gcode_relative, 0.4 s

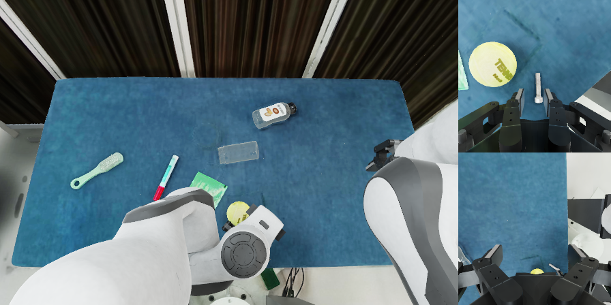R 331 -253 307, -1 1 -100, -100 1 1, 85. L 245 -25 62, 15 -7 -99, -62 -78 -4, 28. Camera 173 26 880, 36 1 -93, 6 -100 1

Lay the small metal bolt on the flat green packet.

T2 G91 G1 X0.9 Y-2.4 Z-14.0 A2.1 B0.7 C1.1 S27.6
